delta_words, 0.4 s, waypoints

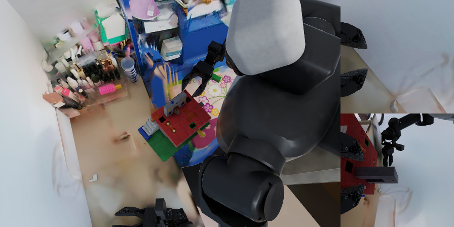R 78 872 415, -56 -1 -83, -83 1 56, 47. L -210 931 -101, -99 11 0, 5 50 87, 39. Camera 1000, 0 94 34, 100 0 0

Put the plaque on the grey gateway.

R right 0 tipaway 0 open 1 L right 48 down 29 near 98 tipaway 19 ccw 12 tipright 6 open 1
